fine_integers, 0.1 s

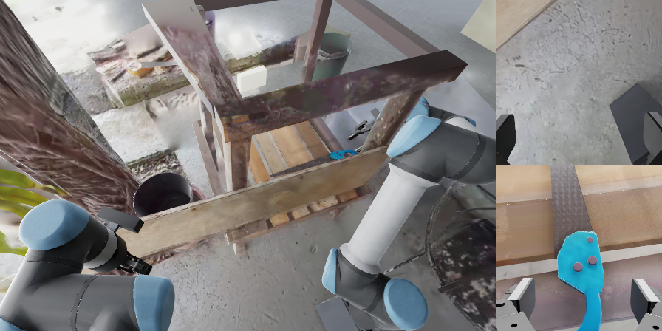R 575 -625 88, 12 66 -74, 98 -20 -1, 66. L 327 317 308, 1 0 -100, -64 -77 0, 85. Camera 95 100 941, 53 -22 -82, -37 -93 1
57543,-62485,8800,-19905,-16189,-7518,6601,32661,31727,30829,29493,-10761,109,8494

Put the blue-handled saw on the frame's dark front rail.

59152,-61415,7822,-19303,-16611,-7688,6600,32651,31731,30811,29494,-10761,102,8493
